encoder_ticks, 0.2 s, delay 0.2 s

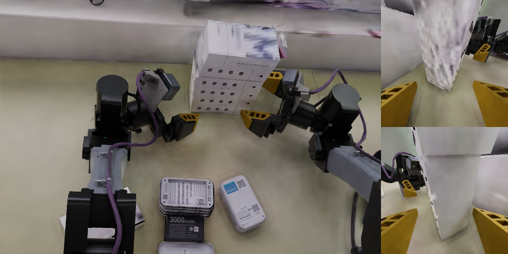R joints -3 157 111 38 -66 -5, 621 -112 60, 45 89 -6, 89 -45 -5, 92. L joints -4 160 117 29 62 6, 621 37 43, 39 -91 -12, -91 -40 12, 92. Camera 152 199 847, 44 -19 -88, -9 -98 16
2015,3838,3307,2483,1293,1991,92,2004,3868,3374,2374,2756,2118,92

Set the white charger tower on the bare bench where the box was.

1987,3617,3023,2531,1355,1970,93,2007,3600,3061,2487,2648,2085,93
